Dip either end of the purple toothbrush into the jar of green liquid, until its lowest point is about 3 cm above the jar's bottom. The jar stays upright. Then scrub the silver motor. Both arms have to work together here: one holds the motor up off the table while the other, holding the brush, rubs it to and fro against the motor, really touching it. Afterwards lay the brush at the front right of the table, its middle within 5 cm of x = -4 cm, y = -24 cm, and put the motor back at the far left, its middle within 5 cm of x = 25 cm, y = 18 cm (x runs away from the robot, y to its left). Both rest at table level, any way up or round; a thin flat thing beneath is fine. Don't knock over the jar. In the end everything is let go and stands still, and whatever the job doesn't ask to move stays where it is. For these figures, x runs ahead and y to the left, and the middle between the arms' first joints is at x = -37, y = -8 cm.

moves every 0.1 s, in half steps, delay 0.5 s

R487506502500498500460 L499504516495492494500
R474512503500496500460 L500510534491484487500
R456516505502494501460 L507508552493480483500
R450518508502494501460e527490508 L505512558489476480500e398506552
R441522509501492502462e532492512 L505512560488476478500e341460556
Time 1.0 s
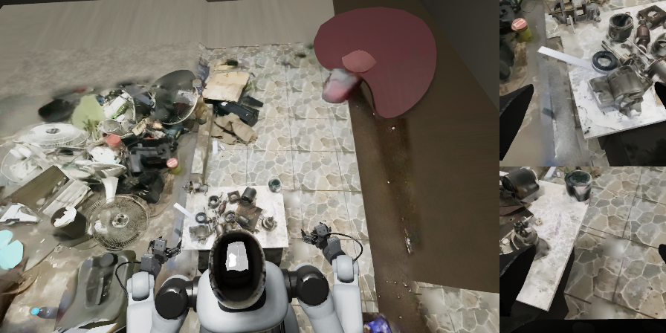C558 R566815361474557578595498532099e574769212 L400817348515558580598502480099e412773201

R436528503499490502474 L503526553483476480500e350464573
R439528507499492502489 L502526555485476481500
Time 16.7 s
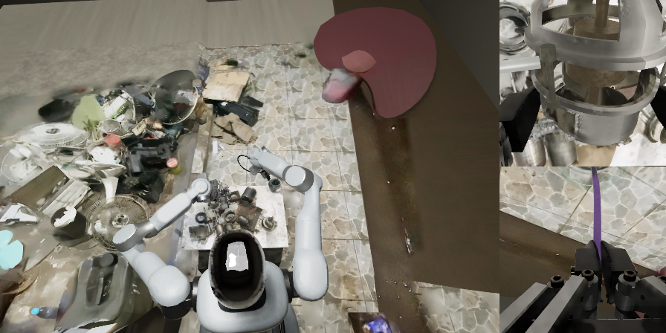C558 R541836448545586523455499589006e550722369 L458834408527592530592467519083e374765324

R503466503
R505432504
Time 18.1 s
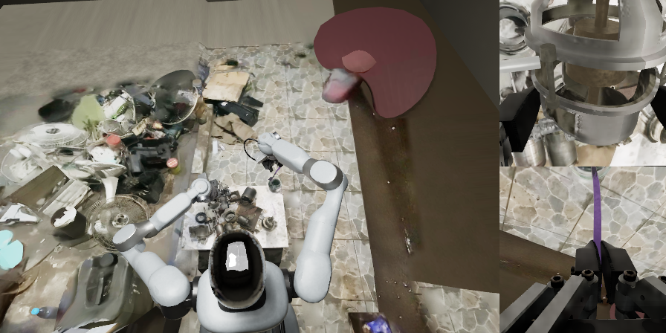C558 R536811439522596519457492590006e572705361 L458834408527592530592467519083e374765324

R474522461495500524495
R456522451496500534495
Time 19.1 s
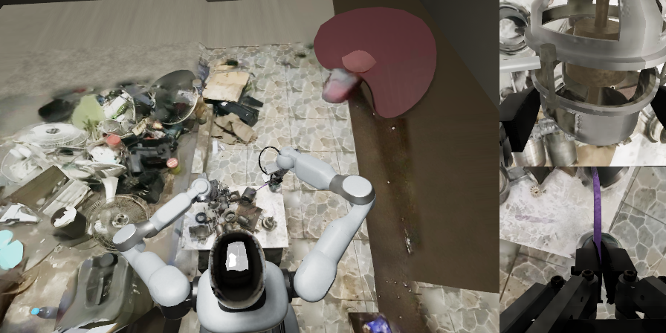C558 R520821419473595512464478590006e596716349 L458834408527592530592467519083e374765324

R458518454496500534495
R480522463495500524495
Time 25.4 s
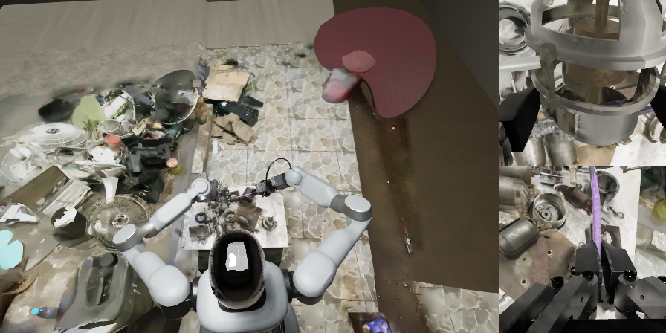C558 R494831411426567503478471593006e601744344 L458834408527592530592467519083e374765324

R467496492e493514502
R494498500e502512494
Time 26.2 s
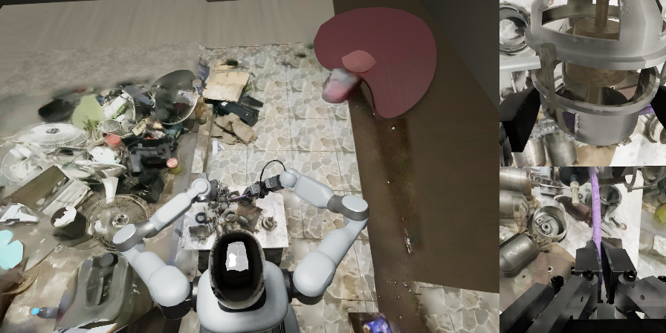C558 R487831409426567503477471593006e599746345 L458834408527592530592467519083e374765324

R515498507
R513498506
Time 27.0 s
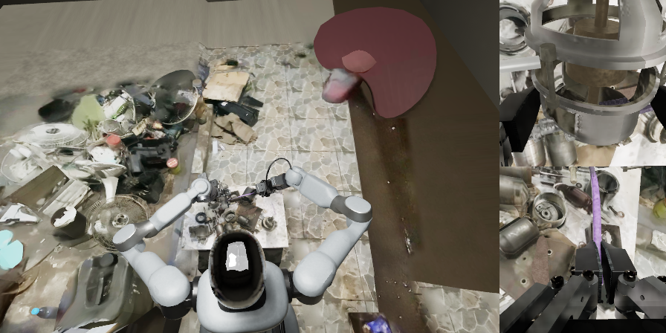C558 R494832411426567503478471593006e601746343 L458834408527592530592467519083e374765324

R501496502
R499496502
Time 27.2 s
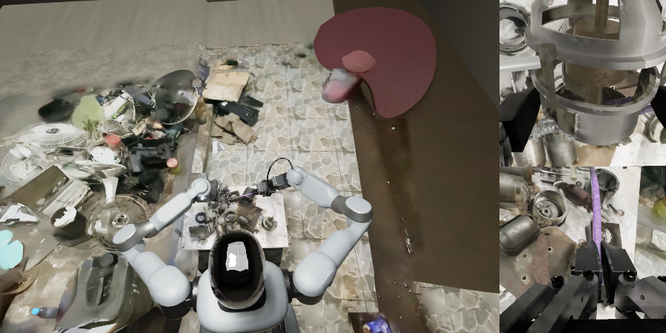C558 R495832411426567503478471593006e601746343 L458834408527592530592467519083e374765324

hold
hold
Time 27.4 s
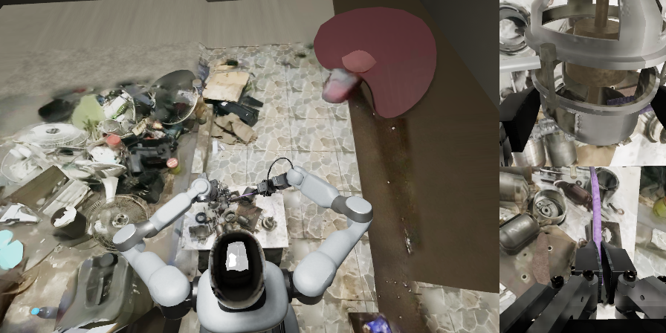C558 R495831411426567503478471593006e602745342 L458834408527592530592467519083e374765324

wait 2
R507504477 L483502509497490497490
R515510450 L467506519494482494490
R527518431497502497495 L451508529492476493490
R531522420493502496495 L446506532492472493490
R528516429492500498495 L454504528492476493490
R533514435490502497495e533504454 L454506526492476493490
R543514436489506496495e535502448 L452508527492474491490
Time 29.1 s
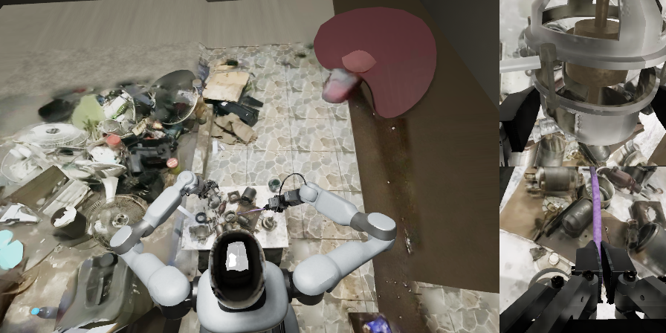C558 R513834387429571503486481597006e618741322 L440837419528592527573461556083e372766322

R546522439487506496495 L456508526492476491490
R543524442487506496495 L459506525492478493490e517518505
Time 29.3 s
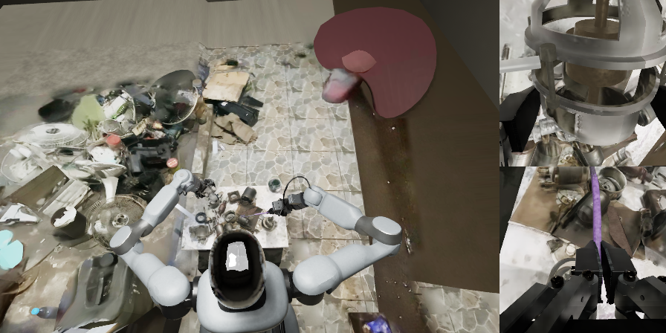C558 R517835382430571503488484598006e620740317 L435838421528592527567461563083e373767322

R533540454490504497495e508506473 L456504526492476493490e520522508
R528558456490502497495e502516486 L458506527491474489490
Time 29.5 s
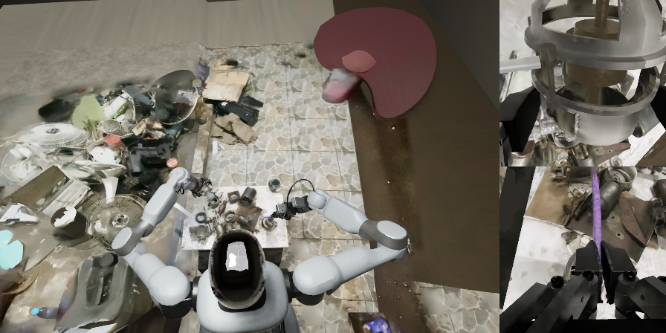C558 R522836377431573502490489599006e622738313 L431838423528592527560461570083e374768322

R526558464492502498495 L458510521492478491490
R517562478 L460528521494480494490
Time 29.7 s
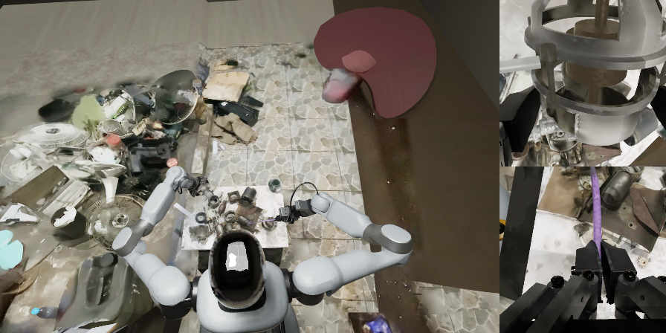C558 R527837371432573501493492599006e624736309 L427840425529592526553462576083e374769322

R507574485496500499495 L467542525494480492490e532526512
R505574485 L471548520494482494490e538532514
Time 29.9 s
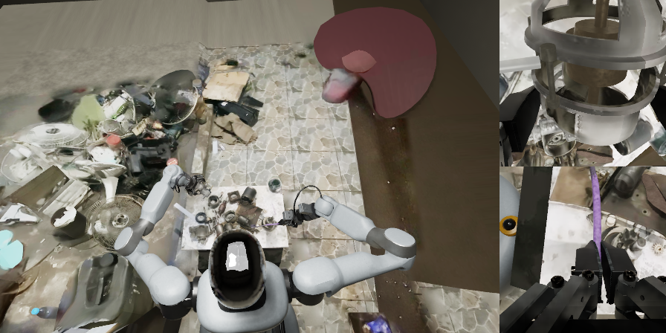C558 R530840367433574500494495600006e625736306 L423840428528592526546463580083e376771323

R506572487 L481562507495488496490
R505570489 L489566501
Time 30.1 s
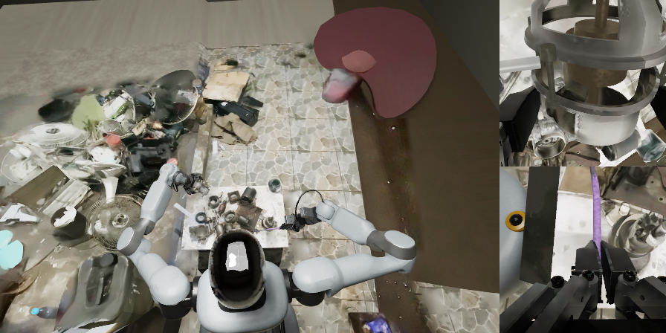C558 R533846364433575499496498600006e625738305 L418842430529592525539465585083e377772324

R504564489 L499562498
R505550489 L499548498
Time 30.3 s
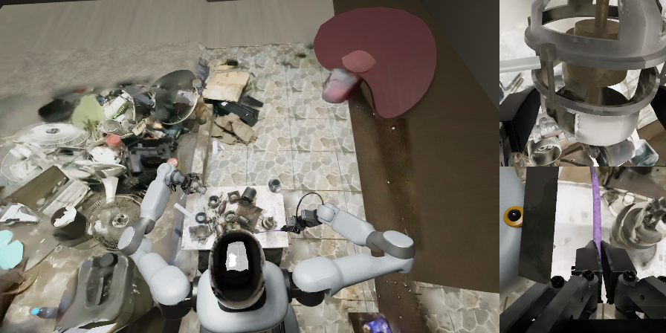C558 R533852364433574499496498600006e624740307 L415845433529592526532465588083e380774325

R505540491e493526502 L498540499e524520503
R503534490e494524500 L500532500e524520503
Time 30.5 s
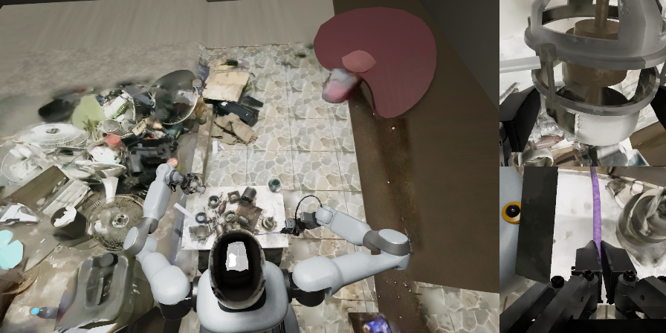C558 R533858364433574499496498600006e623743309 L413851434529592526527466590082e383776326

R500528492 L504526499
R500524492 L500520500
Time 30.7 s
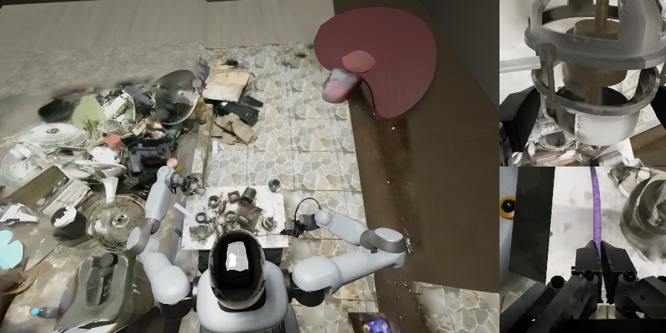C558 R533864364433575499496498600006e621745311 L413857434529592526527466590082e385778326

R501520490 L500516500
R501518490 L502516501
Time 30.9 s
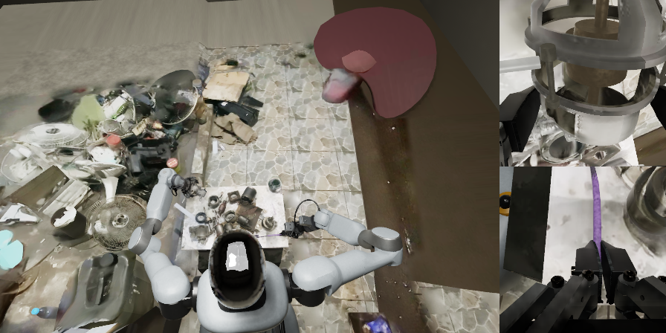C558 R534868363434575498496499600006e621748312 L412861434529592526528467590082e387779326

R501518490 L502516499
R501518490 L502514499
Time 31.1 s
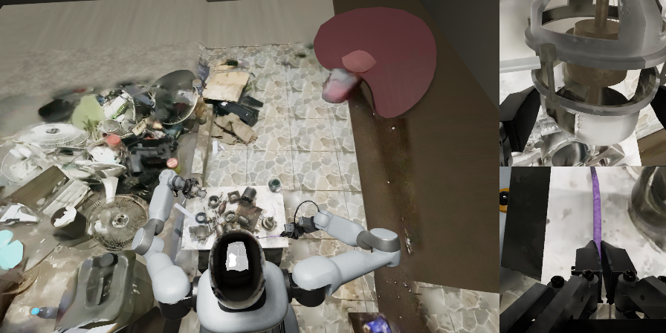C558 R534870363434575498496499600006e620750312 L412864434529592525527467590082e388781327

R502518488 L500512500
R502516488 L502512499
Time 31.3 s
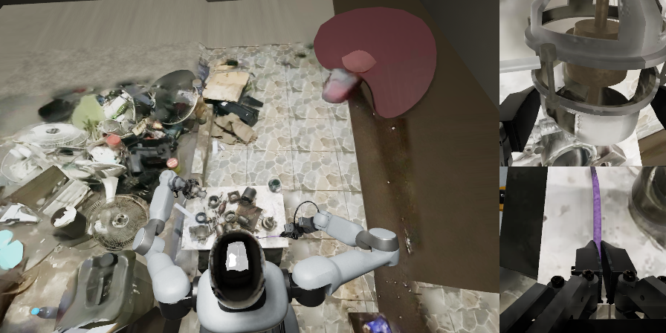C558 R534872364434575499496498600006e619751313 L412865434529592526527466590082e389781327

R501510490 L502506499
R501508490
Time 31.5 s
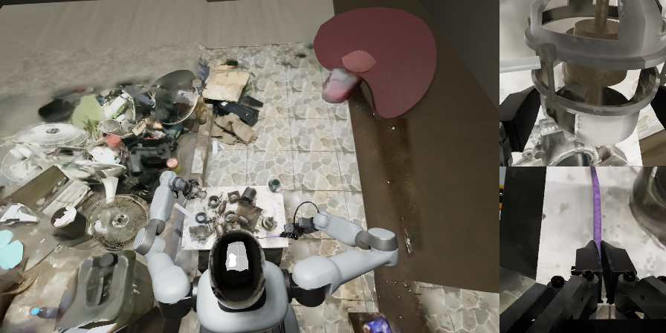C558 R534873364434575499496498600006e619751313 L412867434529592526527466590082e389781327

R502508488
R502508488
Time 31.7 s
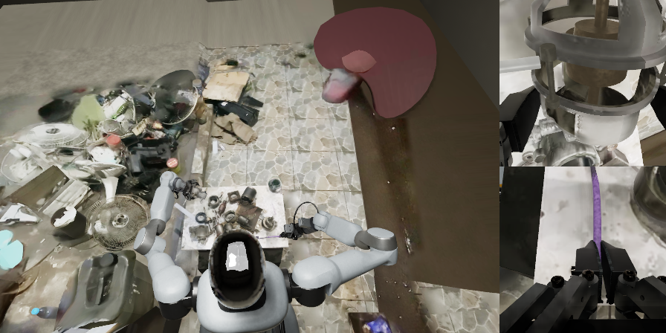C558 R534874364434575499496498600006e619752314 L412868434529592526527466590082e390782327

R502508488
R501506490
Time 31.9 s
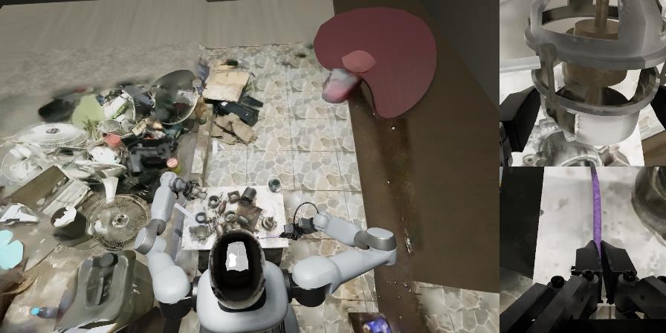C558 R534875364433575499496498600006e619752314 L412869434529592526527466590082e390782327

R502504492
R501502496
hold
R501500498500500500525 L502502501498500499518
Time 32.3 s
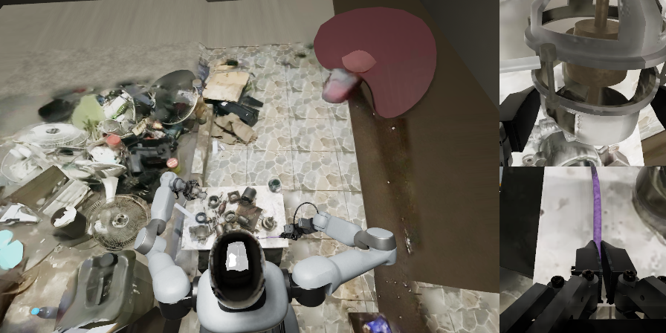C558 R533875363433575498496499600006e619752314 L412869434529592526527466590082e390782327

R501500498500500500525 L502502501498500499518
R499500502500502500521 L501502498500500500515
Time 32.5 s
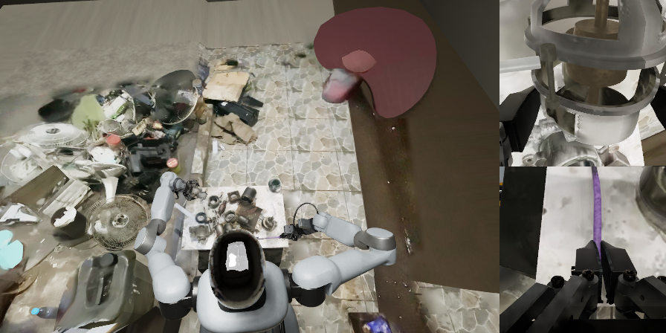C558 R534875363434575498496499600006e618752314 L412869434529592526527466590082e390782327

R499498504500502500506 L494504494500500500505
R499496504 L493506496
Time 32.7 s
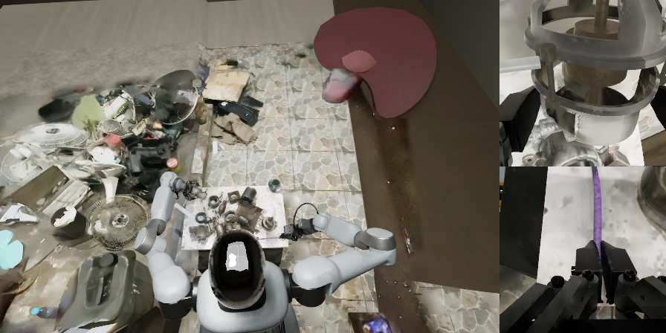C558 R534875363434575498496499600006e618752314 L412869434529592526527466590082e390782327

L494504498
hold
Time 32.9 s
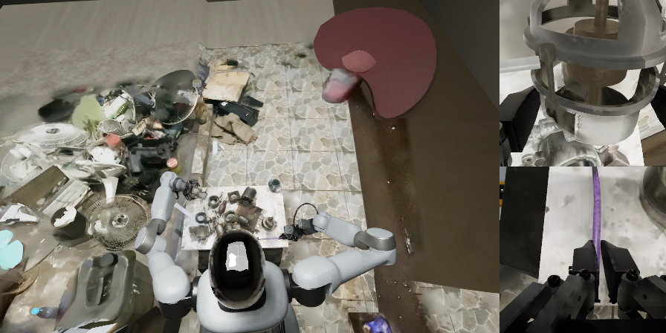C558 R534876362434575497495499600024e618753314 L413868435530592526527466590094e390782328

hold
hold
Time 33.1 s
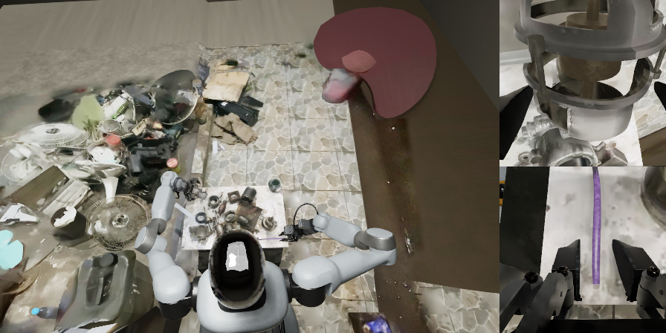C558 R534876362434575498496500600029e619753314 L413868434530592526527466590098e390782328

hold
hold
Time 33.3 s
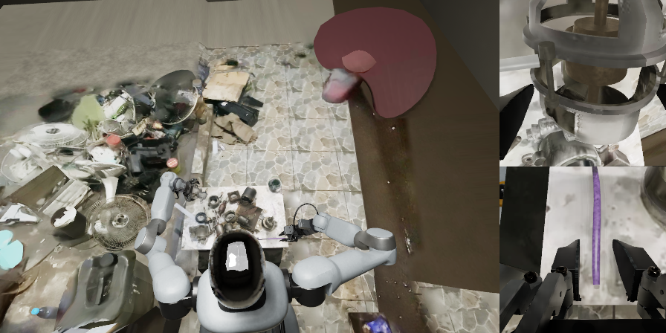C558 R534876362434575498496500600029e619752314 L412869434530592525527466590098e390782328

R506482502 L494478494
R510462501 L487456488
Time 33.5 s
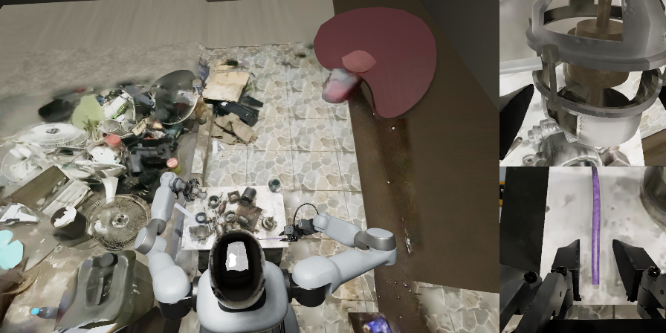C558 R534876362434575498496500600029e619752314 L412869434530592526527466590098e390782327

R516442503 L477434485
R516430501 L477426480
R518424503 L477418480
R518424503 L477418478
R516432503 L481428481e479494481
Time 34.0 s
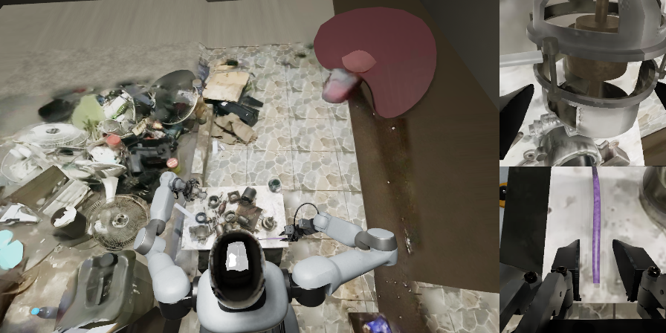C558 R535872362434575498496500600029e620750312 L411865433530592525527466590098e388781326

R514442502 L482436484e484496485
R506468502 L490466491
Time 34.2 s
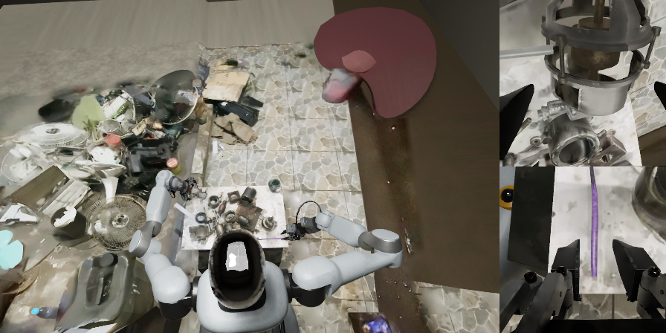C558 R537866362434575498497500600029e622746309 L409857431530592525527466590098e383780323

R499488502 L495490496
hold
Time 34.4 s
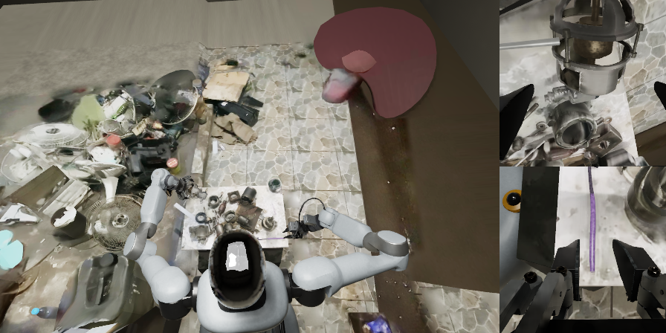C558 R540858362434575498496500600029e624742306 L406849428530592525527466590098e380778321

hold
hold
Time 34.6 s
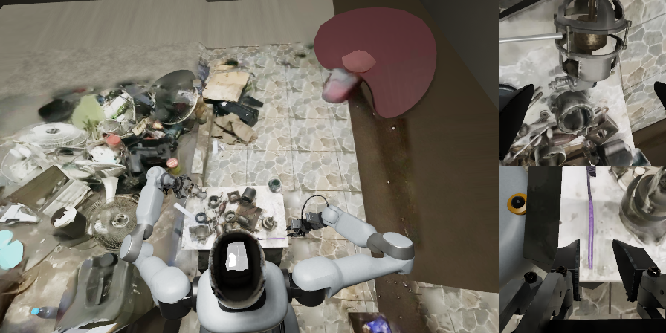C558 R541852362434575498496500600029e625739303 L404842427530592525527466590098e378778319

hold
hold
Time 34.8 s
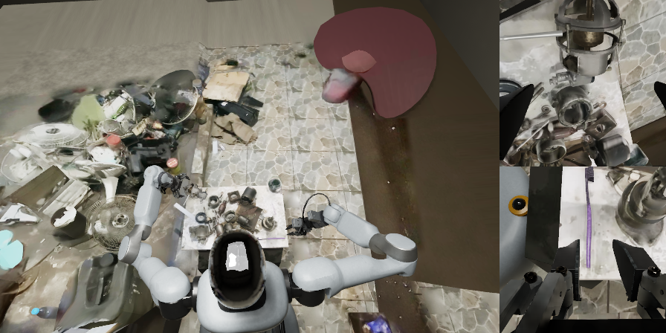C558 R541851363434575498496499600029e626738303 L403841427530592526527466590098e377778318

hold
hold
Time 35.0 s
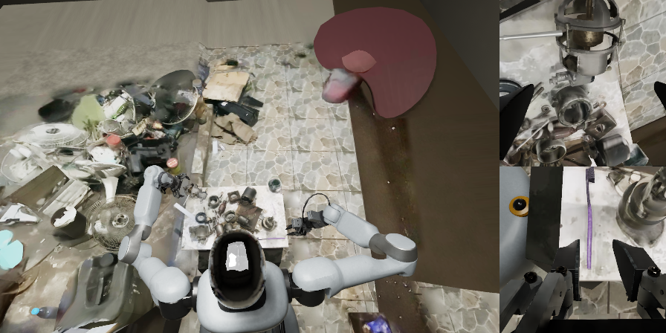C558 R541851363434575498496500600029e626738303 L403841427530592526527466590098e377778318

hold
hold
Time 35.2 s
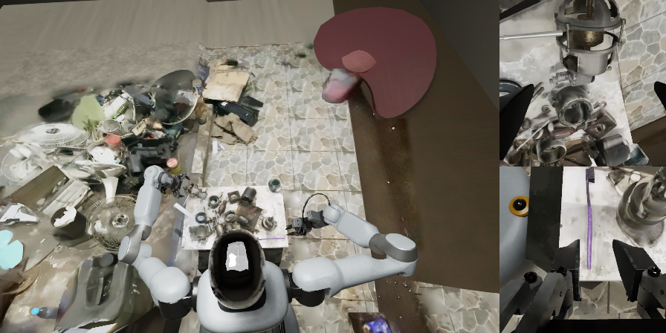C558 R541850363434575498496499600029e626738303 L404841427530592526527466590098e377778318

hold
hold
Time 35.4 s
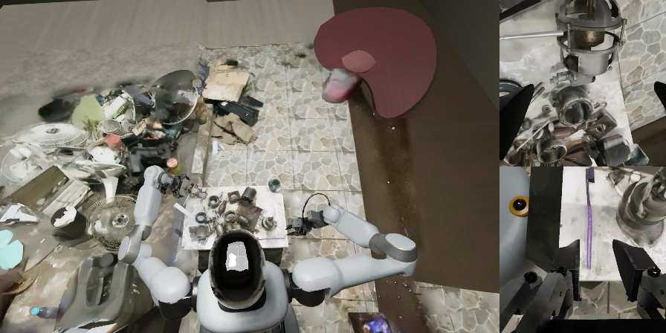C558 R541850363434575498496499600029e626738303 L404841426530592526527466590098e377778318

hold
hold
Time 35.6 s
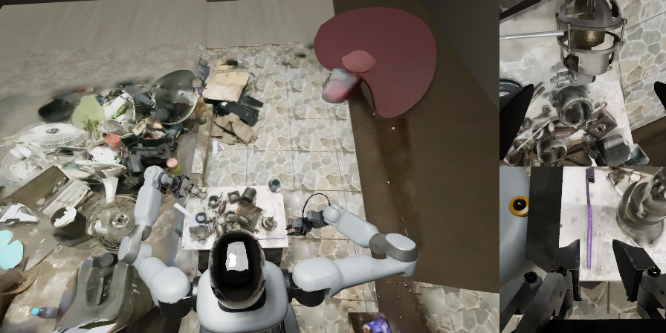C558 R541850363434575498496499600029e626738303 L404841426530592526527466590098e377778318

hold
hold
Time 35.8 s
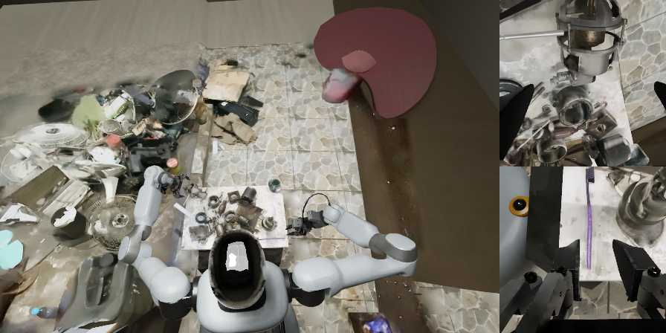C558 R541850363434575498496499600029e626738303 L404841426530592526527466590098e377778318

hold
hold
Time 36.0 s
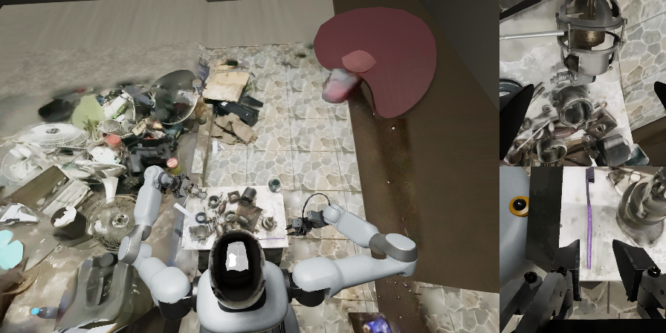C558 R541850363434575498496499600029e626738303 L404841426530592526527466590098e377778318

done
